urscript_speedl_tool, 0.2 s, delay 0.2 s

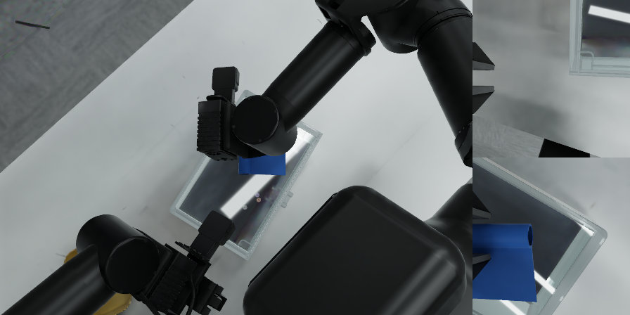R 17 917 169, 26 97 -1, 97 -26 -1, 38. L -42 856 -132, 29 91 -29, 80 -40 -44, 17. Camera 1030, 0 99 16, 100 0 0

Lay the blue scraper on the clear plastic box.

speedl(in_tool([0.014, 0.022, -0.125, 0.00, 0.00, 0.00]), a=5) # right
rq_move(160) # right
speedl(in_tool([0.000, 0.000, 0.000, 0.00, 0.00, 0.00]), a=5) # left
rq_move(213) # left
